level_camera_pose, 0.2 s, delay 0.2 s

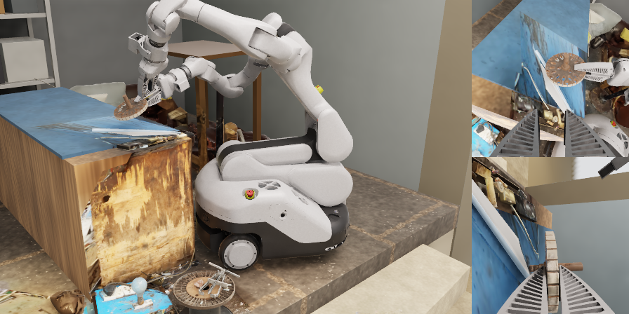R -387 453 1877, -65 34 -68, -23 -94 -25, 18. L -317 360 1670, -29 78 55, 54 -35 77, 40. Base. Camera 1133, 0 34 94, 100 0 0
R403613719435534432477406475018 L421590667471578555554465577040 B500500500

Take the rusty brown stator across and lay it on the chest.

R395613732429533438475406478000 L421590668471578555554465577042
